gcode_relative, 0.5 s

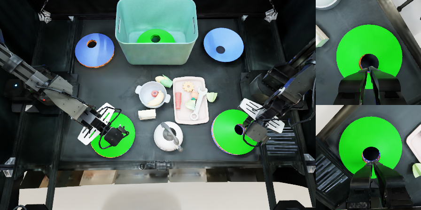R -180 -320 113, -19 15 -97, 62 78 0, 0. L -185 206 92, -8 -13 -99, -82 57 -1, 0. Camera -318 18 814, 31 -1 -95, -1 -100 1

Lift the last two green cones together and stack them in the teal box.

T1 G91 G1 X-0.5 Y0.2 Z-0.6 A0.0 B0.0 C0.2 S0.0
